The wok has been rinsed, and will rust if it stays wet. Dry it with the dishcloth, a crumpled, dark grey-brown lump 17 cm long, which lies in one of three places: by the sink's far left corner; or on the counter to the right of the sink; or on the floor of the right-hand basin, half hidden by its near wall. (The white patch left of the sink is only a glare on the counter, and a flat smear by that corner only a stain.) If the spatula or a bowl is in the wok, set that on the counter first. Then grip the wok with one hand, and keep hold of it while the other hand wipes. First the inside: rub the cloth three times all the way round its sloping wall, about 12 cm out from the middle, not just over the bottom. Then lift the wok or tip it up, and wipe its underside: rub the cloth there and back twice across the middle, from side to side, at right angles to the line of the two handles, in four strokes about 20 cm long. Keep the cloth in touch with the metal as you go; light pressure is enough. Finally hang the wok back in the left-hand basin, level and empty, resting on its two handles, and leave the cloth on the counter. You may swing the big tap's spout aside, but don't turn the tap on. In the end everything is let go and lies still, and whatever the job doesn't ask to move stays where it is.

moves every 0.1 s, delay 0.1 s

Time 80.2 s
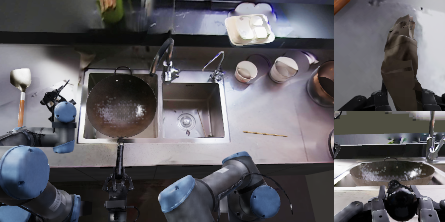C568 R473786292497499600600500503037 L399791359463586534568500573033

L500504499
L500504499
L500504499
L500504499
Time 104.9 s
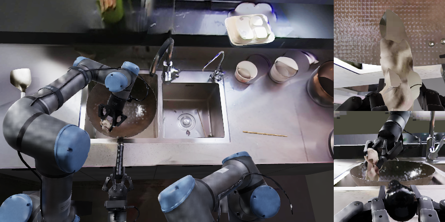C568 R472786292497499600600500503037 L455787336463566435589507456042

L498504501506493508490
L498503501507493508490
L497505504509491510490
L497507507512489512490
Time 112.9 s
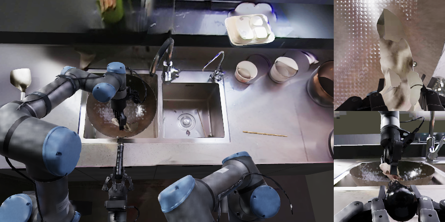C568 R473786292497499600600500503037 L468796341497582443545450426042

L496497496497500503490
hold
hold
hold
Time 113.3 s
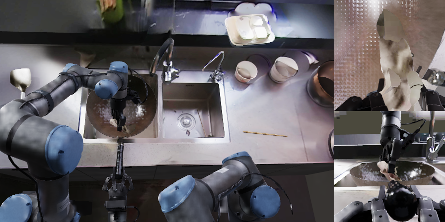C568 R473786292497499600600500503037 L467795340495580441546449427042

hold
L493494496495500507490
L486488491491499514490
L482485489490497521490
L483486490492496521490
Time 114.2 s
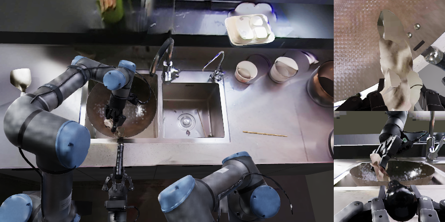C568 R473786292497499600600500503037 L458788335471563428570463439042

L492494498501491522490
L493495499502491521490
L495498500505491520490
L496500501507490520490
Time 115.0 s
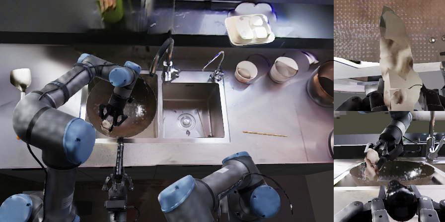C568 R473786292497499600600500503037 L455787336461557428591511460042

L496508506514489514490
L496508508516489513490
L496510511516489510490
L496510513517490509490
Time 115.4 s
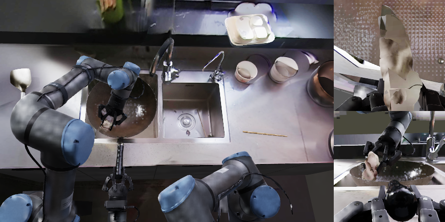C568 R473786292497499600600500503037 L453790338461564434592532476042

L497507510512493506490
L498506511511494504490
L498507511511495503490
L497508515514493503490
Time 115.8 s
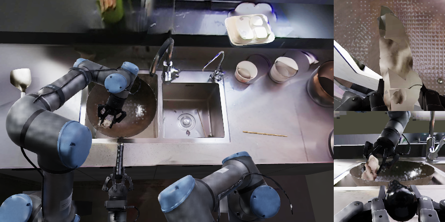C568 R473786292497499600600500503037 L452794342462571441591540490042

L498508515513494503490
L499507516512495502490
L499507516512497501490
L499506515511497501490
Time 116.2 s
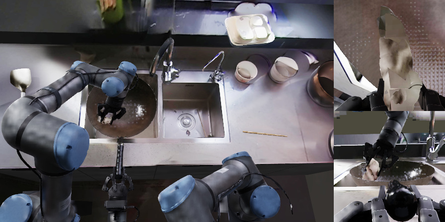C568 R473786292497499600600500503037 L452797348463578450590544502042

L500505515510498500490
L501505516509498500490
L501505516510499499490
L501505517510499499490
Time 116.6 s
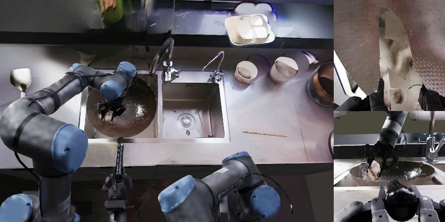C568 R473786292497499600600500503037 L453799353465584459590543510042

L502505516510499499490
L503505517509500498490
L504504516509502498490
L505504516508503497490
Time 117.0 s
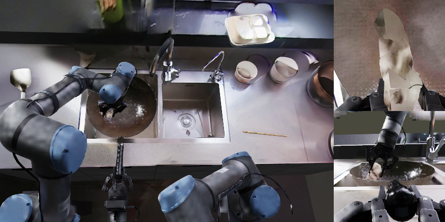C568 R473786292497499600600500503037 L454801359467589469591539515042

L505504516508503498490
L506505516508503497490
L504502511506502498490
L505503510505504498490
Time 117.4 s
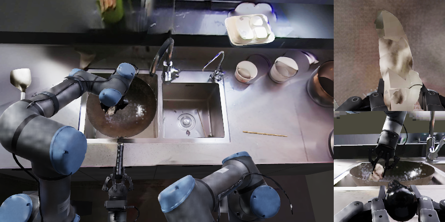C568 R473786292497499600600500503037 L455803364469593478593535515042

L507502511506505497490
L509504514507507496490
L509505513507507496490
L507502510505505497490
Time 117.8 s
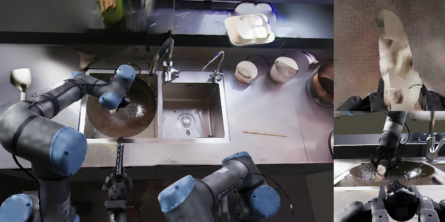C568 R473786292497499600600500503037 L458804368471595487595530511042

L509503509505507496490
L510503510505509495490
L513504511506512494490
L509502508505509496490
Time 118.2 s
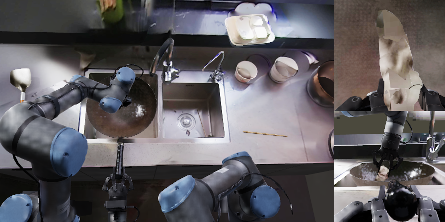C568 R473786292497499600600500503037 L461806372476597496597524503042

L511502506504511495490
L513502506504513494490
L514502506504513493490
L514501504503514493490
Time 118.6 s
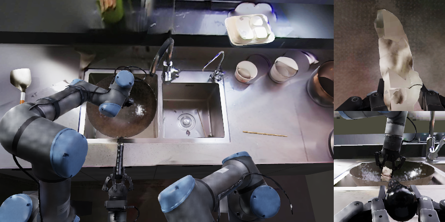C568 R473786292497499600600500503037 L465807374483598504598517489042

L516500503502516492490
L512499502501514494490
L512499500500514493490
L513498498499516493490
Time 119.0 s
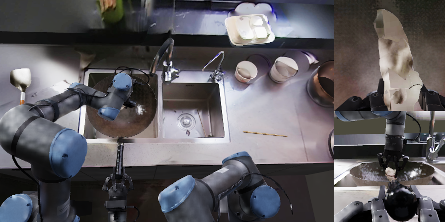C568 R473786292497499600600500503037 L470808374492599507596510473042

L511499498499513494490
L510498497498514494490
L511498494497515494490
L509498495498514494490
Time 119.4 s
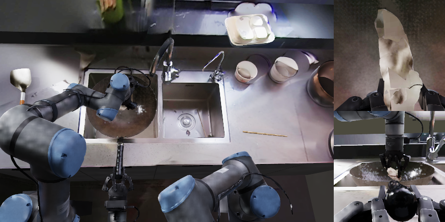C568 R473786292497499600600500503037 L474808373502600505589501454042

L509497493497513495490
L508497491497515495490
L508497492497513496490
L506497491496512496490
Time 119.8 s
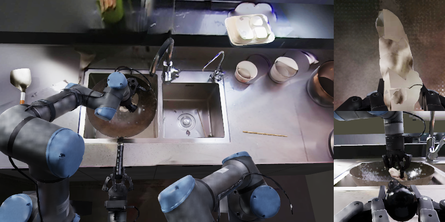C568 R473786292497499600600500503037 L477807369508600500579494439042

L505497488495513496490
L505496488495514495490
L503495489495513496490
L502496487493512497490
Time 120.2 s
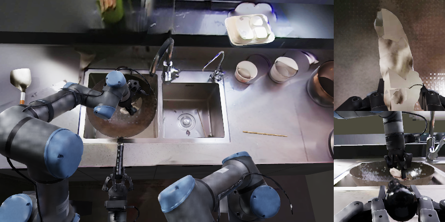C568 R473786292497499600600500503037 L479807365512599492569486429042

L502495485493513497490
L501495485493512497490
L499494485493511497490
L498494485492511498490
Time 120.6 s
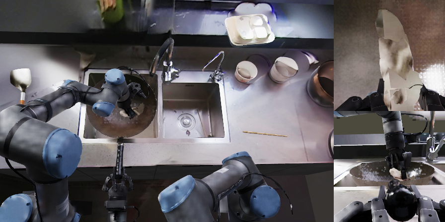C568 R473786292497499600600500503037 L479806359514597481557476421042

L499494489494508499490
L497494490494507500490
L496494489493506501490
L495493486491507501490
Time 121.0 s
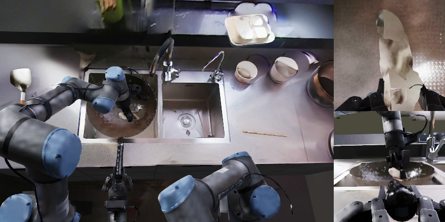C568 R473786292497499600600500503037 L478804355512595471549469419042

L495494486491507501490
L493495486491506502490
L492494487492505503490
L491493487492505503490
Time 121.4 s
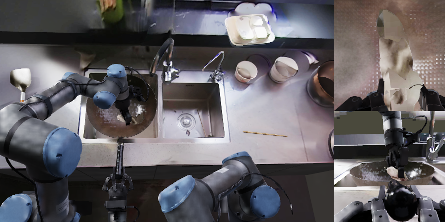C568 R473786292497499600600500503037 L475802350507591459544461419042

L492493487491505503490
L495495491493504502490
L494495492494503504490
L492494491494502505490
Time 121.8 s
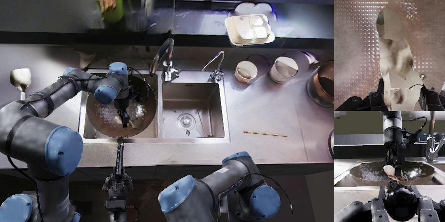C568 R473786292497499600600500503037 L473800346502587451541455421042

L490493488492503507490
L490492489491502507490
L494495492494502505490
L490492491492501509490
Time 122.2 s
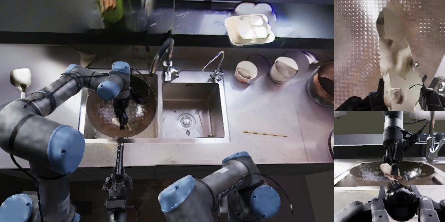C568 R473786292497499600600500503037 L469797342494582443543451425042

L485488487490501513490
L481484486487499519490
L481485487489498520490
L484487491491496521490
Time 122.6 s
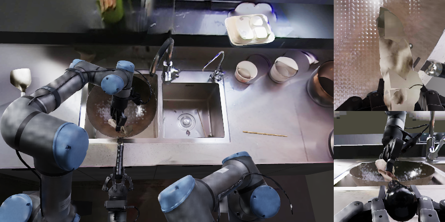C568 R473786292497499600600500503037 L464792338479571432554450432042

L485487492493496521490
L488488494495494522490
L489489495497494522490
L490492497499492522490
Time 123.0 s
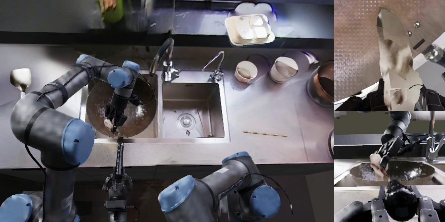C568 R473786292497499600600500503037 L459788335467558426570463439042

L491494498501492522490
L493496499503491521490
L495497500504491519490
L497499500503494513490
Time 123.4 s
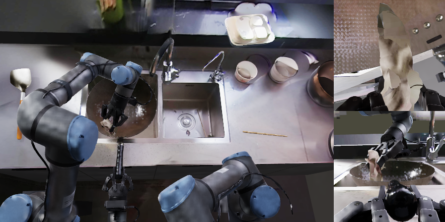C568 R473786292497499600600500503037 L456786335461551423583484447041

L497501501504494512490
L497502502506493513490
L498501501506493512490
L498502502505495509490
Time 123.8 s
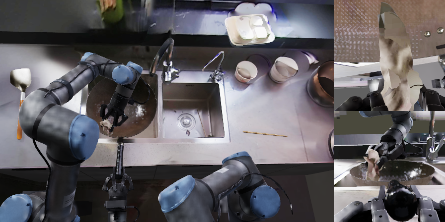C568 R473786292497499600600500503037 L455786335460549423589501454041

L498502502504496506490
L498503502505496507490
L498502501504495506490
L498502501505496506490
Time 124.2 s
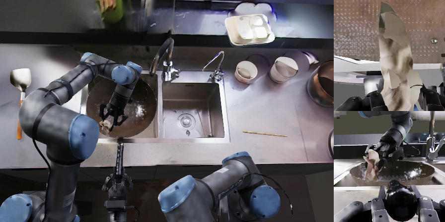C568 R473786292497499600600500503037 L455787336459550424590510459041

L498501501503497504490
L498501502503498504490
L499500502503498503490
L499501502504497504490
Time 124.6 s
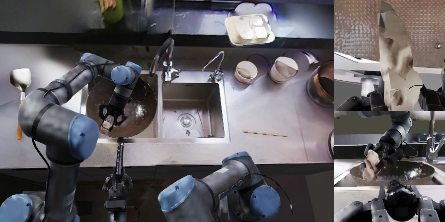C568 R473786292497499600600500503037 L454787336460551424591517463041

L499502502504497504490
L499501502504497504490
L498502502504497503490
L498501502503498502490
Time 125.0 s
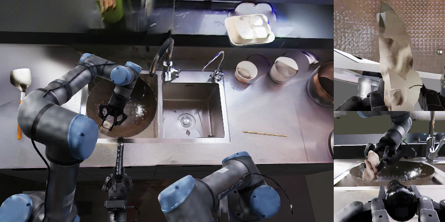C568 R473786292497499600600500503037 L454788336460553425592523467041

hold
hold
hold
hold
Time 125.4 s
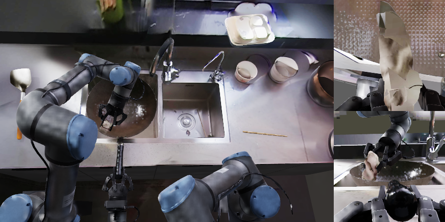C568 R473786292497499600600500503037 L454789337460554426592524468041

L499503504506496504490
L498507508512492508490
L497510511517489510490
L496511512516490508490
L497508510512493505490
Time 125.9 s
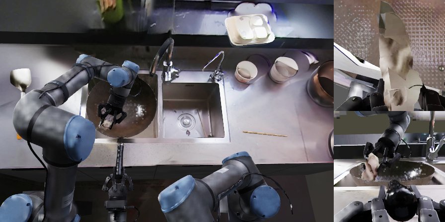C568 R473786292497499600600500503037 L453791340462562431591537483041

L498508511511494504490
L499507512511495503490
L498509514514494503490
L498506509509496502490
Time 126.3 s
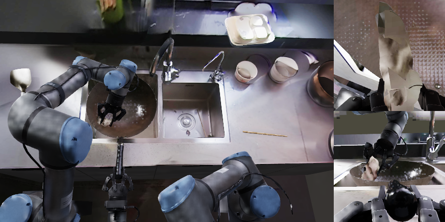C568 R473786292497499600600500503037 L452794344464570438591542495041

L499506510508497501490
L500506512508498501490
L500508516511497501490
L499508515511497501490
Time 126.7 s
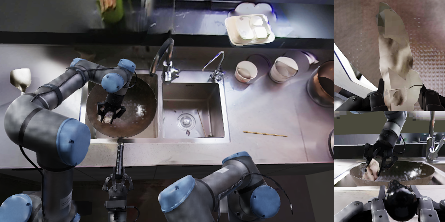C568 R473786292497499600600500503037 L452797349465576445590544504041

L500505509507498500490
L500505510507499499490
L502504512507499499490
L502506516509499499490
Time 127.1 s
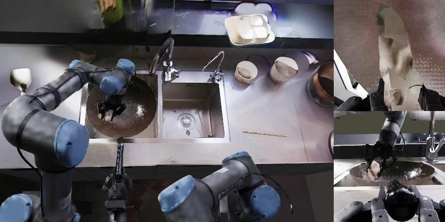C568 R473786292497499600600500503037 L452799353467581452590542510041

L503506516509500499490
L502506515509500499490
L504506515509501498490
L505506514508502497490
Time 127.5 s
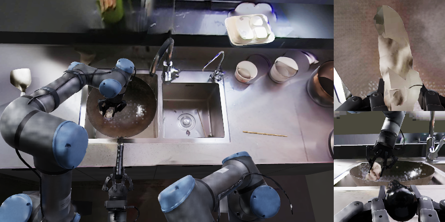C568 R473786292497499600600500503037 L453801358468587461590540515041

L506506515508504497490
L507505515508504497490
L507505515508504497490
L508505515508505496490
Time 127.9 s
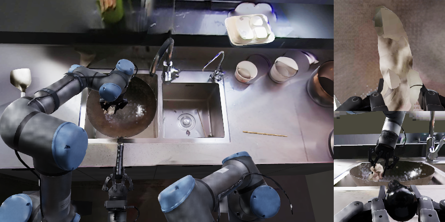C568 R473786292497499600600500503037 L455803364470591472593535515041

L509505513507507496490
L510505513507508496490
L510505513507508496490
L511505512507509495490
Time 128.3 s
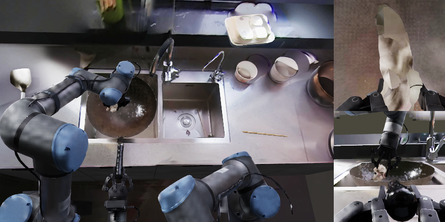C568 R473786292497499600600500503037 L459805369473595483595529509041

L513505511507511494490
L514504510506513493490
L515504508505515493490
L516504507505516492490
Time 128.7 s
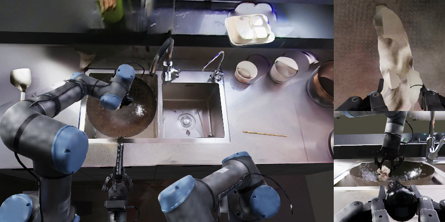C568 R473786292497499600600500503037 L463806373479598494598521497041

L514503504504514494490
L515502503502514493490
L516501501501516492490
L513502500501514493490
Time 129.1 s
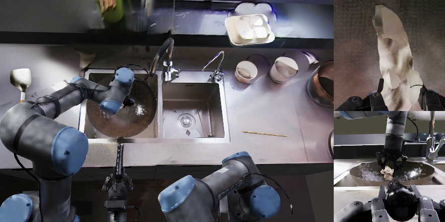C568 R473786292497499600600500503037 L468807374487599500597512479041

L512501498500515493490
L513500497499516493490
L511499497499513494490
L510499495498513494490
